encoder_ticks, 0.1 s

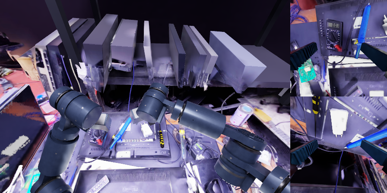R joints 162 -118 21 43 42 -81 42, 588 6 150, 35 15 -93, -42 91 -1, 92. L joints 42 119 -61 -89 13 129 -25, 506 224 192, 33 5 -94, -8 -99 -8, 88. Torso joints 567. Base. Camera 151 -1 719, 73 1 -68, 0 -100 -1
3891,701,2292,2539,2527,1124,2522,92,2531,3397,1356,1033,2197,3512,1761,88,567,0,0,2048

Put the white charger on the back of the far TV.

3891,703,2299,2589,2518,1085,2553,92,2531,3397,1356,1033,2197,3512,1761,88,567,0,0,2048
